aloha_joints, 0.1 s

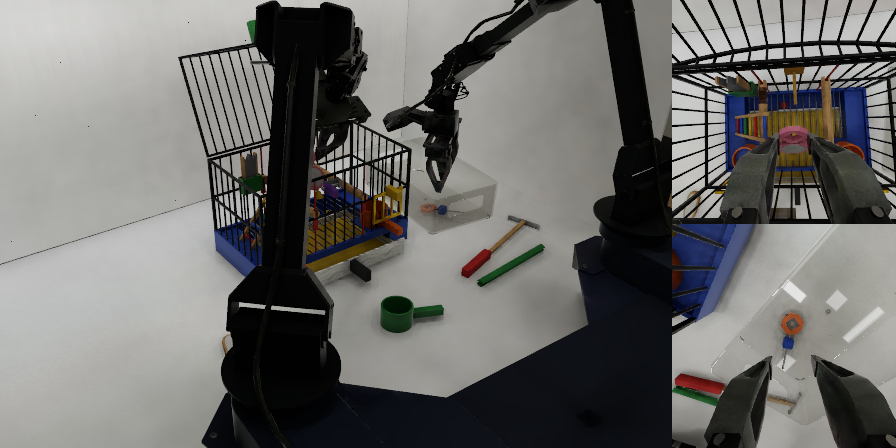R joints 1 24 16 -3 51 -34, 398 -283 75, -1 -2 -100, 62 -79 1, 43. L joints -42 27 -6 26 54 -55, 437 -12 180, 45 5 -89, 1 -100 -5, 29. Camera -485 553 668, 72 -48 -50, -56 -83 0
[-0.739, 0.476, -0.113, 0.448, 0.940, -0.968, 0.42, 0.025, 0.419, 0.287, -0.051, 0.884, -0.590, 0.62]

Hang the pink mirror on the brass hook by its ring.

[-0.733, 0.487, -0.135, 0.459, 0.920, -0.974, 0.00, 0.025, 0.419, 0.287, -0.050, 0.884, -0.590, 0.63]
